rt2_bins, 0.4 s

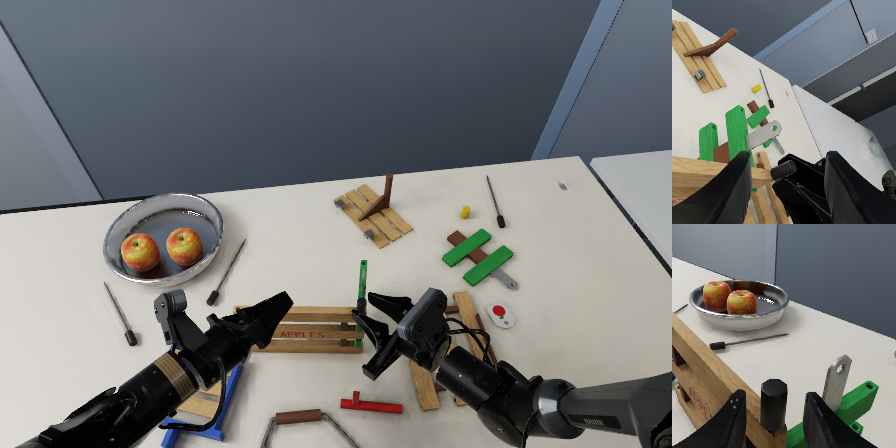R 328 -71 160, 72 67 -17, 68 -73 0, 30. L 306 61 226, 68 -72 -14, -34 -47 81, 42. Camera 0 7 746, 65 -7 -76, -10 -99 0

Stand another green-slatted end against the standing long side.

0 113 106 128 126 134 120 177 128 128 128 128 128 128 147
